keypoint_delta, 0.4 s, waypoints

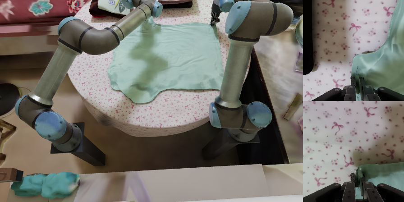R 394 1072 1048, 0 100 1, 4 1 -100, 11. L -53 1078 1118, 1 99 15, 5 15 -99, 9. Camera 1122, -1 91 41, 100 1 0

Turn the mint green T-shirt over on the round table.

R500502500500500489499500511 L500505503501499508502501490
